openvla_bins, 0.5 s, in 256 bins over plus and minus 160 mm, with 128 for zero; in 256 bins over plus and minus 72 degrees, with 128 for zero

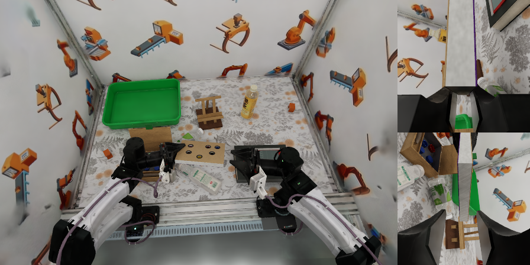R 129 95 807, -99 -7 13, -1 -84 -54, 42. L -64 63 855, 96 -15 23, 1 85 53, 17. Camera 950, -2 -52 -85

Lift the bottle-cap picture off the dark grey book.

119 126 131 127 128 128 113 128 128 128 128 128 128 1
